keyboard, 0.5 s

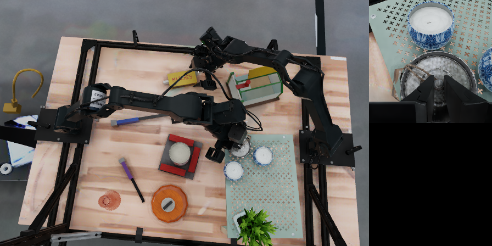R 43 984 451, -60 79 -11, 19 1 -98, 79. L 174 820 140, 63 69 -35, -48 0 -88, 9. Camera 1005, 1 97 25, 100 -1 0

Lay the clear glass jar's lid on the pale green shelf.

L> d1 f11 s1 x9
